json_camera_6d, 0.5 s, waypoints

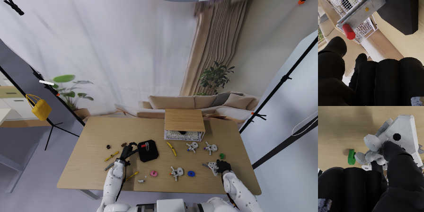R 459 485 1130, -40 43 81, -53 62 -58, 17, tips 4 -132 205, 13 -150 195, -20 -127 106, -7 -125 94, 13 -116 90. L -190 352 1223, 95 -22 21, -30 -69 65, 32, tips -20 132 207, -1 170 202, -19 130 105, -5 128 94, 12 123 87. Camera 1270, 1 -67 -74
{"right": {"position": [0.459, 0.485, 1.130], "rotation": [0.752, 0.659, 0.020, -0.527, 0.620, -0.581], "gripper": 0.017, "thumb": [0.004, -0.132, 0.205], "index": [0.013, -0.150, 0.195], "middle": [-0.020, -0.127, 0.106], "ring": [-0.007, -0.125, 0.094], "little": [0.013, -0.116, 0.090]}, "left": {"position": [-0.190, 0.352, 1.223], "rotation": [-0.003, 0.688, 0.726, -0.303, -0.693, 0.655], "gripper": 0.032, "thumb": [-0.020, 0.132, 0.207], "index": [-0.001, 0.170, 0.202], "middle": [-0.019, 0.130, 0.105], "ring": [-0.005, 0.128, 0.094], "little": [0.012, 0.123, 0.087]}}

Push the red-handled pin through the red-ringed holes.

{"right": {"position": [0.459, 0.485, 1.130], "rotation": [0.751, 0.660, 0.020, -0.528, 0.619, -0.581], "gripper": 0.003, "thumb": [0.004, -0.132, 0.205], "index": [0.012, -0.151, 0.195], "middle": [-0.020, -0.127, 0.106], "ring": [-0.007, -0.125, 0.094], "little": [0.013, -0.116, 0.090]}, "left": {"position": [-0.144, 0.352, 1.245], "rotation": [0.007, 0.681, 0.732, -0.310, -0.695, 0.649], "gripper": 0.032, "thumb": [-0.020, 0.132, 0.207], "index": [-0.001, 0.170, 0.202], "middle": [-0.019, 0.130, 0.105], "ring": [-0.005, 0.128, 0.094], "little": [0.012, 0.123, 0.087]}}
